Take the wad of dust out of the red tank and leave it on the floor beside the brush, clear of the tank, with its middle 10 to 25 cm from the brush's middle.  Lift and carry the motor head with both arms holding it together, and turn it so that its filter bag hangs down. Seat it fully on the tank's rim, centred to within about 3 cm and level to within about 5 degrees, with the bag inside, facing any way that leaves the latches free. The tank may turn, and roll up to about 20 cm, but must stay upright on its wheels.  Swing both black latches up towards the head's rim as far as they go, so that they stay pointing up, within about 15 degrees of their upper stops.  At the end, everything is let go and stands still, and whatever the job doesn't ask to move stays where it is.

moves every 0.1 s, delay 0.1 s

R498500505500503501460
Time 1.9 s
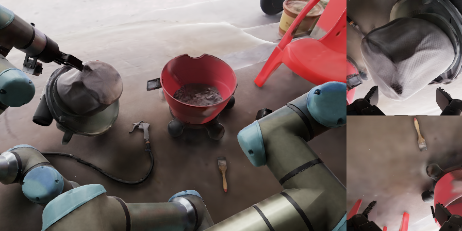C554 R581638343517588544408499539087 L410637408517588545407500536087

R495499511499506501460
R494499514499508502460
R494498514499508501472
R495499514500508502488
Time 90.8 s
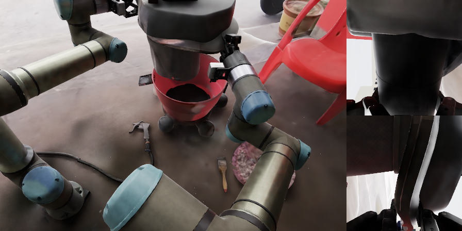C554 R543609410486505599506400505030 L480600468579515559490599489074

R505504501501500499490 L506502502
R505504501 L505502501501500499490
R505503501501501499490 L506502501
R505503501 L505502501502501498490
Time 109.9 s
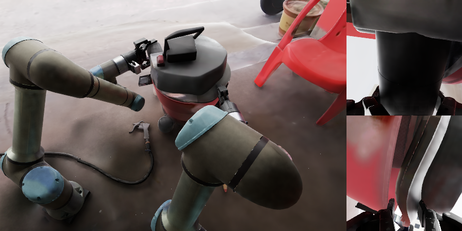C554 R550669410488516598477404513038 L485663471580498559508599492074

R501501499
hold
hold
hold
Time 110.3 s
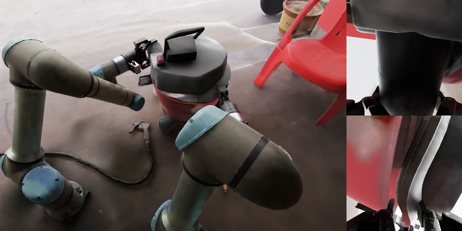C554 R550669410488516598477403513037 L485663471581498559508599492074

hold
R503500499 L499501501
R504500498 L499503501
R505499498 L499504501
R505498497 L499506501
R505497497 L499506501
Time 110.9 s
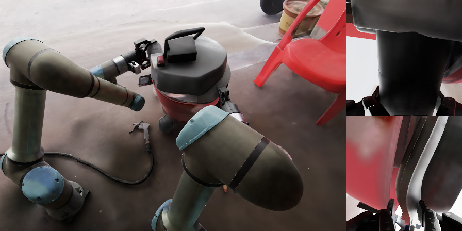C554 R551669409488516598478403513038 L485664471581498559508599492074

R506497496 L499506501
R505496497 L499505501
R506496496 L499505501
R500500500 L500500500
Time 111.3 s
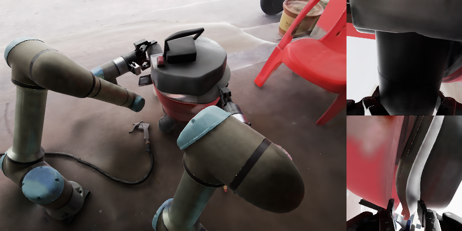C554 R552670408488517598478403514038 L484665471581498559508599492074

R500500500500500500500 L500500500
R495505503
R498501500 L500500499
R499501500 L500500500
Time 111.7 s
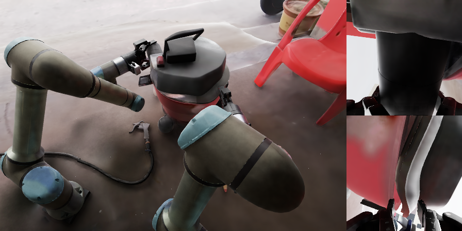C554 R553670408488517598478403514038 L484665471580498560508599492074

R499502499 L499501501
R500502499 L500501501
R500502499
hold
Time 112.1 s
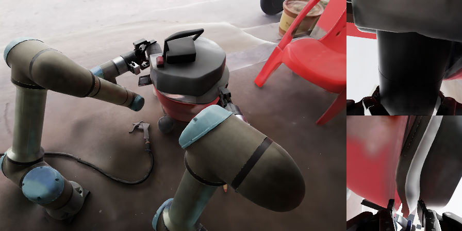C554 R552671408488517598478403514038 L484665472581498559508599492074

hold
hold
hold
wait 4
R505501496 L501501500501500501490
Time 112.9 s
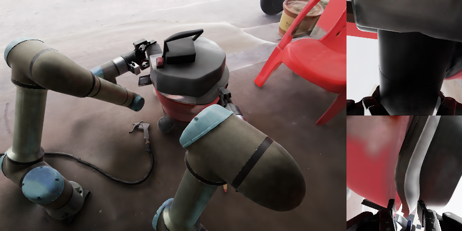C554 R553671408488517598478403514038 L484665472581498559508599492074

R509501493 L502502501502501502490
R512501491 L502503502503501503490
R510499492 L502503502502501502490
R508499494 L501502502
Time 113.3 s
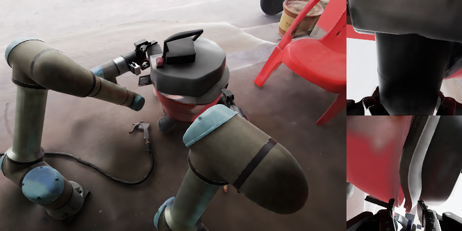C554 R556671406488517598478403514038 L485666472581499558506600494074

R507500495 L500500501501500501490
R507501496 L500500501
R508501496
R507501496 L500499500501501500490
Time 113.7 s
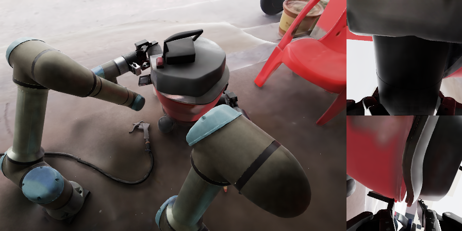C554 R558671404488517598478403514038 L485667472581500558504600495074

R506501496
R506502497 L500500501
R505501497
R505501498 L500500501501500501490
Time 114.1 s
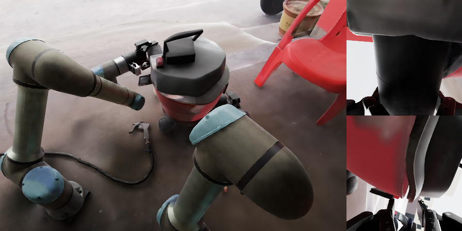C554 R561672403488517598478403514038 L485667472582499557504600495074

R504500498
R504500498
R504500498 L500500500
R503501498
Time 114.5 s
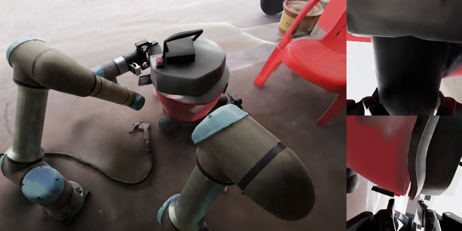C554 R562672402488517598478403514038 L485667473582499557504600496074

R503501498
R503501499 L501500500
R503500499
R502500499 L501500501501500501490
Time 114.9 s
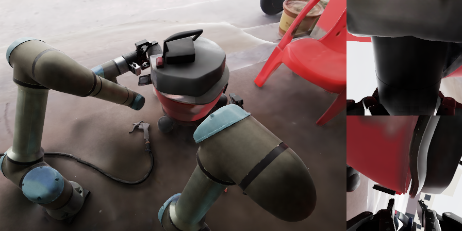C554 R563673401488517598478403514038 L485667473582499557504600496074

R502500499
R502500499
R503500499
R503500498
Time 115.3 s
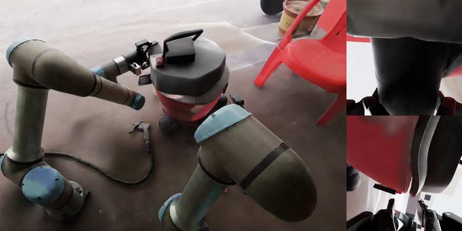C554 R564673401488517598478403514038 L485667473582500557503600497074

R503500498 L500501500
R502501498
R502500499
hold
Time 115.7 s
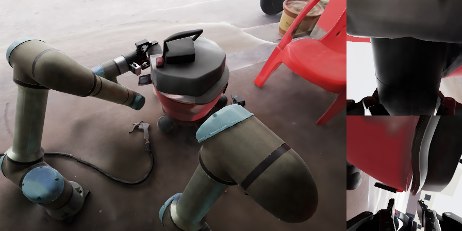C554 R565673400488517598478403514038 L485667473582500557503600497074

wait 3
R502503504499499500500
R507514514497496502500
R512529528494493504500
R514544540491489506500
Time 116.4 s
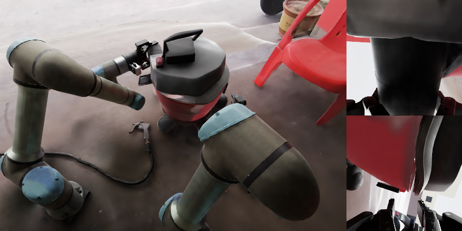C554 R566675402486518597478403515038 L485667473582499557503600497074

R513552545490487507500
R510556545490486508500
R506553541491487507500
R502545533493490506500
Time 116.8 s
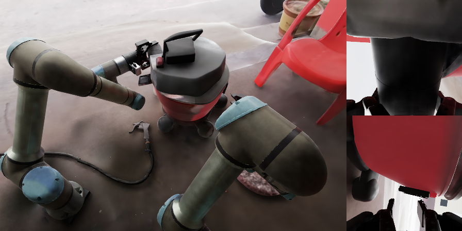C554 R571695419468528590485404524038 L485667473582499557503600497074

R500530521496493504500
R499514509498497502500
R499503502
hold
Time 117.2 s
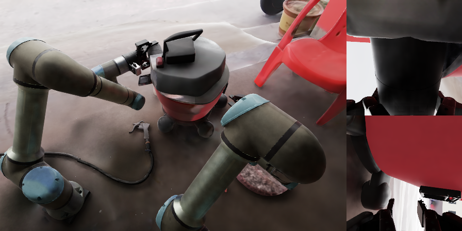C554 R572705426459531586487405528038 L485667473582499557503600497074

hold
hold
R496501504500500500462
R494503507500500500462
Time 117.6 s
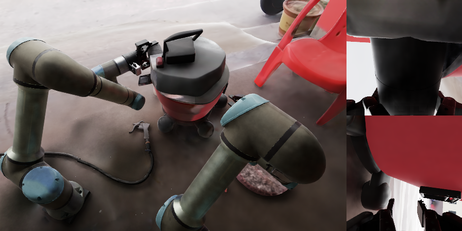C554 R572705426459531586487405528037 L485667473582499557503600497074

R492504509500500500463
R494504508500500500477
R494503507500500500492
R495503506
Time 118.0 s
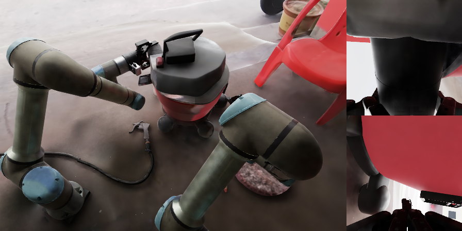C554 R569705429459531586487405528000 L485667473582499557503600497074

R495502505
R496502505
R497502505
R497503504
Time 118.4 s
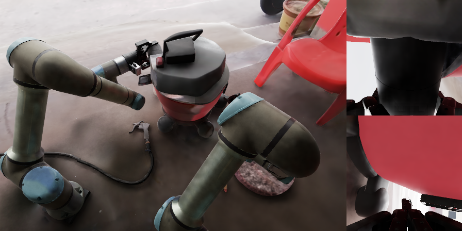C554 R567706431459531586487405528000 L485667473582499557503600497074

R497502504
R497502504
R497502504
R498502503
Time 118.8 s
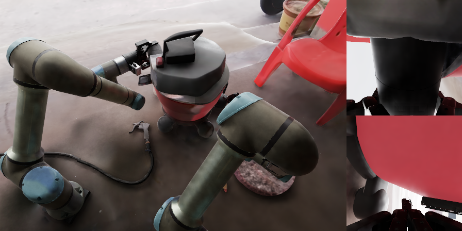C554 R566707432459531586487405528000 L485667473582499557503600497074

R498501502
R499501502
R498502502
R498502503
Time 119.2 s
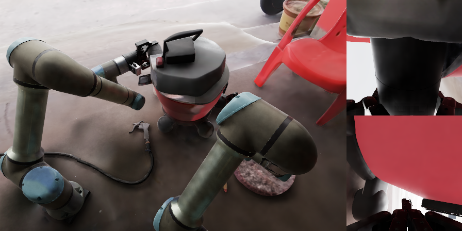C554 R565707433459531586487405528000 L485667473582499557503600497074

R498502503
R499501503
R499501502
R499501502
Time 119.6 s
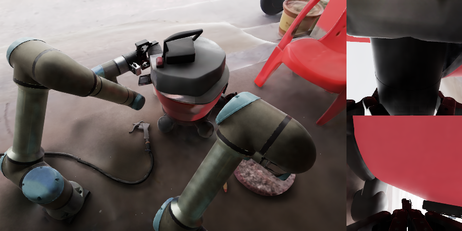C554 R565707434459531586487405528000 L485667473582499557503600497074

R498502502
R498502502
R498502502
R499501502
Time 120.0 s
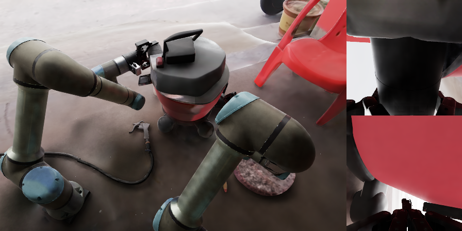C554 R564707434459531586487405528000 L485667473582499557503600497074

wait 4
R500500500
R499499500
R498498500
R498498500
R498497500
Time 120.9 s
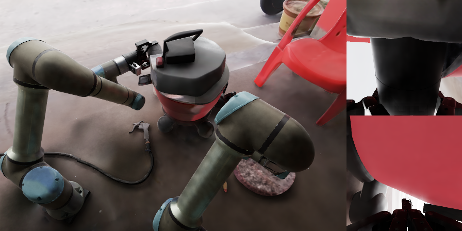C554 R564707435459531586487405528000 L485667473582499557503600497074

R498497500
R498497500
R499497499
R500496499
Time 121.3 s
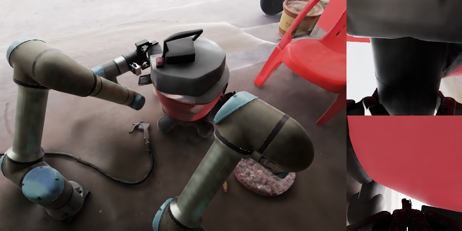C554 R563707435459531586487405528000 L485667473582499557503600497074

R500496499
R500496500
R500496500
R500497500
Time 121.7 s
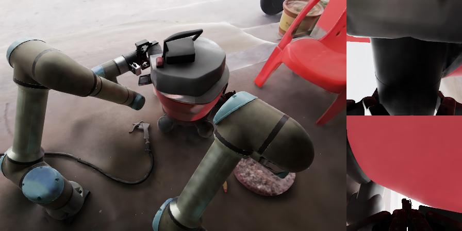C554 R563706435459531586487405528000 L485667473582499557503600497074

R500497500
R500496500
R500495500
R500500500
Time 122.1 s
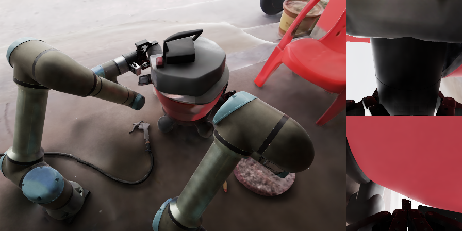C554 R563706435460532586487405529000 L485667473582499557503600497074

hold
hold
hold
hold
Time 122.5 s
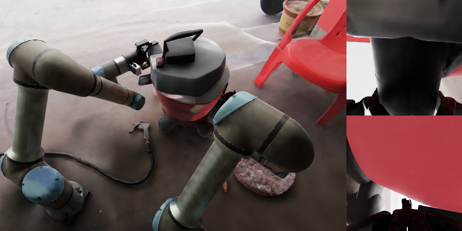C554 R563706435459531586487405528000 L485667473582499557503600497074

R501498500
R501496500
R501496500
R501496500
R501496500
R501496500
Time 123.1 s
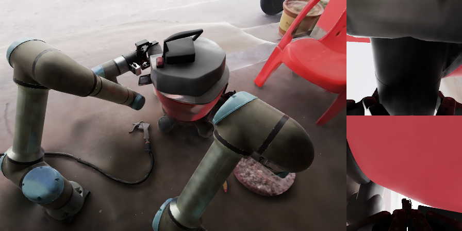C554 R563706435459532586487405529000 L485667473582499557503600497074

R501496500
R500496500
R500496500
R500496500
R502498500
R503499500
R508498500
R512498500
R513498500
R511497500
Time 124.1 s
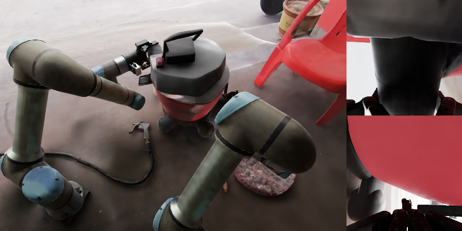C554 R566705435460532586487405529000 L485667473582499557503600497074

R510497500
R510497500
R509497500
R507498500
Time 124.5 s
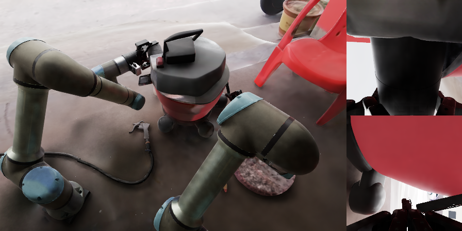C554 R570705435459531586487405528000 L485667473582499557503600497074

R507498500
R506497500
R506497500
R505497500
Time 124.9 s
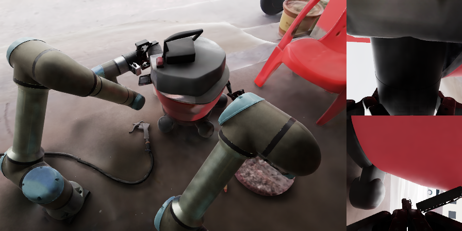C554 R572704435459531586487405528000 L485667473582499557503600497074

R504497500
R504497500
R503498500
R503498500
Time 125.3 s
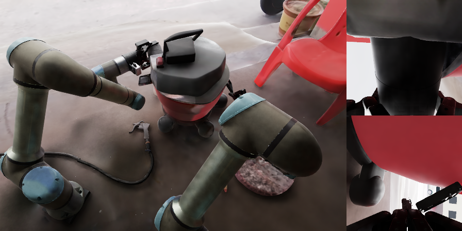C554 R574703435460531586487405528000 L485667473582499557503600497074

R502498500
R506496500
R509494500
R507495500
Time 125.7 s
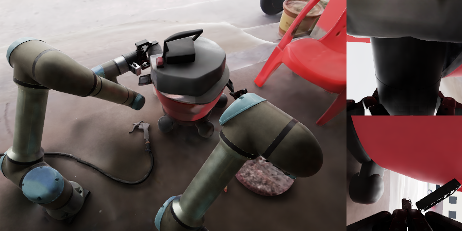C554 R575702435459531586487405528000 L485667473582499557503600497074

R503498500
hold
hold
R498506500
R495511500
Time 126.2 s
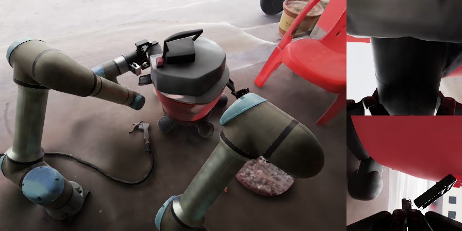C554 R577701435459531586487405528000 L485667473582499557503600497074

R493516500
R493516500
R490512500
R486508500
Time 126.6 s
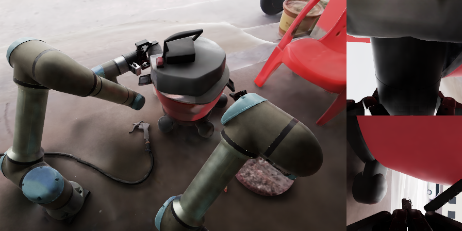C554 R575705435460531586486405528000 L485667473582499557503600497074

R483506500
R485507500
R485504500
R484501499
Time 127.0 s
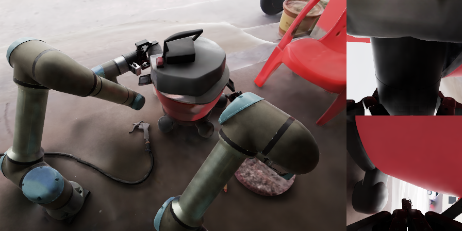C554 R569707435460531586486405528000 L485667473582499557503600497074

R483498499
R487497500
R496492500
R502487500
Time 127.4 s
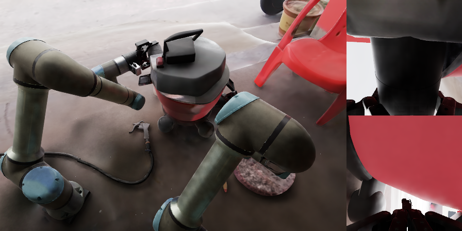C554 R565706435459531586487405528000 L485667473582499557503600497074

R508486500
R510489500
R513491500
R512491500
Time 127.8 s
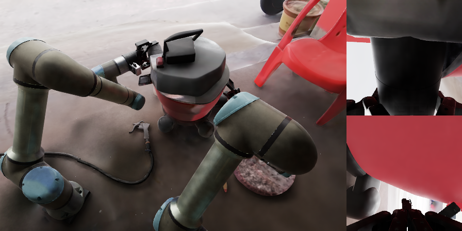C554 R567701435459531586487405528000 L485667473582499557503600497074

R513491500
R513491500
R513490500
R513489500
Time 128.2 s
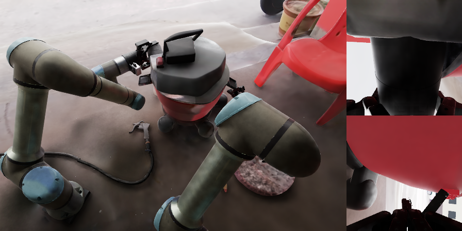C554 R572698435459531586487405528000 L485667473582499557503600497074

R512487500
R512486500
R510485500
R509485500
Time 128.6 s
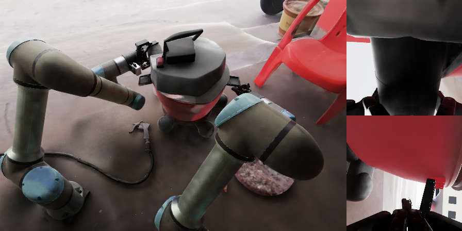C554 R576693435459531586487405528000 L485667473582499557503600497074

R507484500
R506483500
R503482500
R500483500
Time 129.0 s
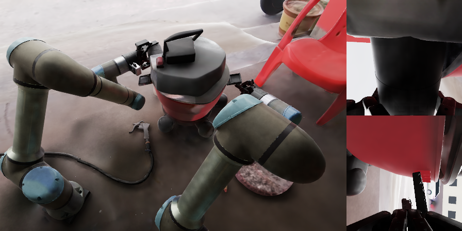C554 R578687435459531586487405528000 L485667473582499557503600497074

R498485500
R497487500
R495488500
R494488500
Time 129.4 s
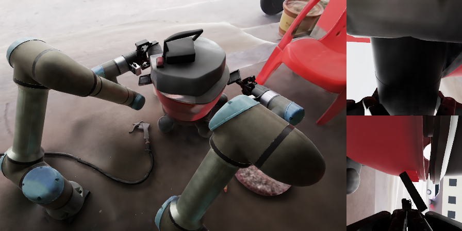C554 R578682435459531586487405528000 L485667473582499557503600497074

R495492500
R497496500
hold
hold
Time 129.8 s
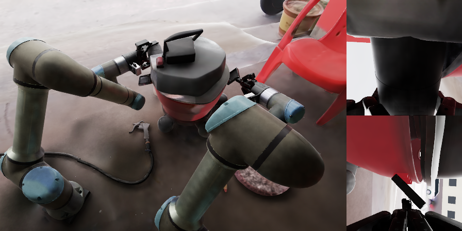C554 R577679435460531586487405528000 L485667473582499557503600497074

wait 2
R498500500
R498499500
R498498500
R498498500
R498498500
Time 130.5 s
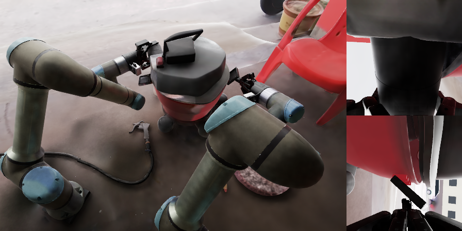C554 R576678435460531586487405528000 L485667473582499557503600497074

R498498500
R497498500
R500500500
hold
hold
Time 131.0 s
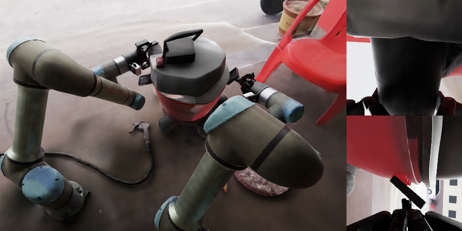C554 R576678435460532586487405529000 L485667473582499557503600497074

hold
hold
L500500500500500500514
L499500500500500500514
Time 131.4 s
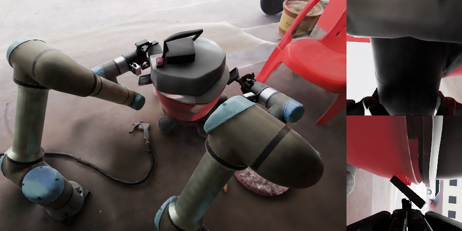C554 R576678435460531586487405529000 L485667473582499557503600497074

L493500500500500500514
L487500500500500500511
L483499500
L487497500
